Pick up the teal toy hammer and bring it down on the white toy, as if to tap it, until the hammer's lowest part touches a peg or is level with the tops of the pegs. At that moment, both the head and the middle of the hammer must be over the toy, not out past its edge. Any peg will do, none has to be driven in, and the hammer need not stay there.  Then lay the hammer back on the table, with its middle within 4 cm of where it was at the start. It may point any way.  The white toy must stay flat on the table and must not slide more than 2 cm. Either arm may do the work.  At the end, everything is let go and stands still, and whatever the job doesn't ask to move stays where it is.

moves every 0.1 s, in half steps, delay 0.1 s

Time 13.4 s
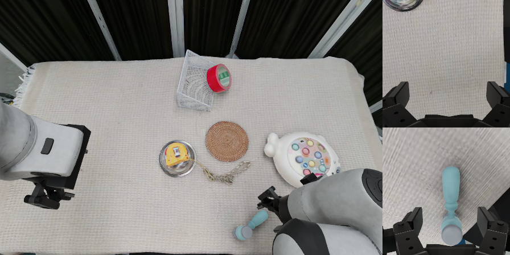C567 R552655247482598489554501416060e569522162 L439614269499600498491498400085e428528153

R503470497
R504492499
R504504499
hold
hold
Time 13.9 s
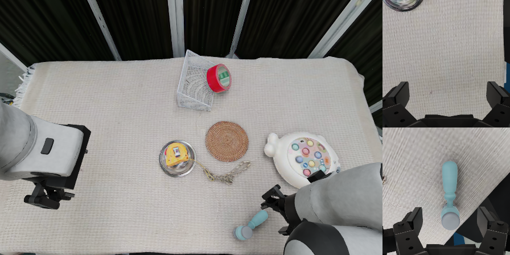C567 R553651247483598489555500416060e570524155 L439614269499600498491498400085e428528153

hold
hold
hold
hold
hold
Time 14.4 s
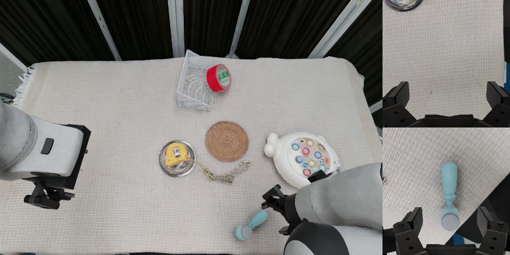C567 R553651247483598489554500416060e570524155 L439614269499600498491498400085e428528153

hold
hold
hold
hold
hold
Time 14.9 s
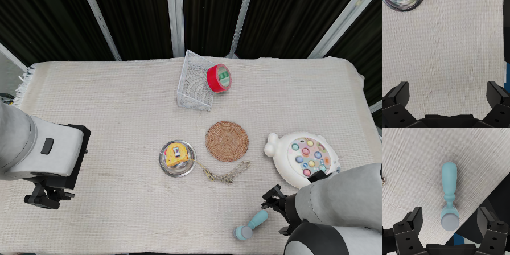C567 R553651247483598489554500416060e570524155 L439614269499600498491498400085e428528153

hold
hold
hold
hold
hold
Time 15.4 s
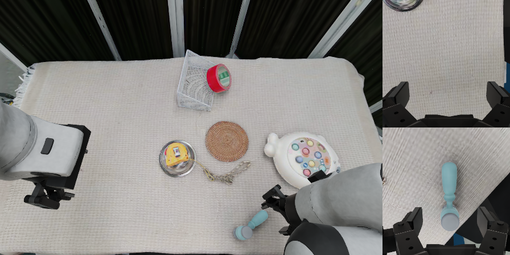C567 R553651247483598489554500416060e570524155 L439614269499600498491498400085e428528153

done
